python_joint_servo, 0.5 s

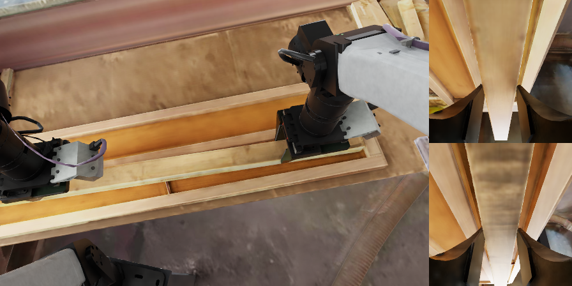R joints 25 110 74 -55 -3 95, 291 -43 43, -4 5 -100, -94 -35 2, 40. L joints 38 74 45 -61 -4 108, 131 390 78, -4 5 -100, -94 -35 2, 40. Camera 56 -5 572, 39 17 -91, 20 -98 -10
right.servo_j([0.439, 1.917, 1.286, -0.954, -0.060, 1.656])
right.gripper.move(0.040)
left.servo_j([0.666, 1.291, 0.787, -1.063, -0.066, 1.886])
left.gripper.move(0.040)

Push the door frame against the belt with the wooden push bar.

right.servo_j([0.297, 1.951, 1.341, -0.988, -0.066, 1.510])
right.gripper.move(0.000)
left.servo_j([0.404, 1.300, 0.797, -1.093, -0.069, 1.608])
left.gripper.move(0.000)
